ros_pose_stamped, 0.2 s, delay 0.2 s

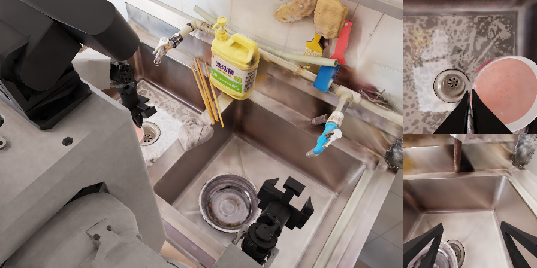R 446 -249 255, 94 0 -35, -1 -100 -2, 89. L 418 306 131, -14 -28 -95, -99 8 12, 5. Camera 17 -264 1041, 45 33 -83, 60 -80 0
right_pose: {position: {x: 0.4465, y: -0.2486, z: 0.2551}, orientation: {x: -0.822, y: 0.008, z: -0.570, w: 0.005}}
right_gripper: {position: 0.0893}
left_pose: {position: {x: 0.4182, y: 0.3059, z: 0.1309}, orientation: {x: 0.675, y: -0.721, z: 0.057, w: 0.148}}
left_gripper: {position: 0.0053}

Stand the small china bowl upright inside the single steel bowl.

right_gripper: {position: 0.0890}
left_pose: {position: {x: 0.4117, y: 0.3574, z: 0.1326}, orientation: {x: 0.607, y: -0.779, z: 0.040, w: 0.154}}
left_gripper: {position: 0.0000}
